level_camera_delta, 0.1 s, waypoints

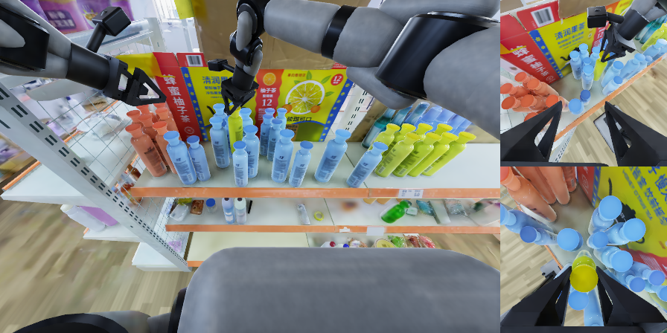R -53 245 495, -33 92 22, 56 0 83, 38. L -226 150 375, 44 64 63, 82 0 -58, 69. Base. Camera 494, 0 72 69, 100 0 0

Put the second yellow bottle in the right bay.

R528425482506502512462 L500500500500501500501
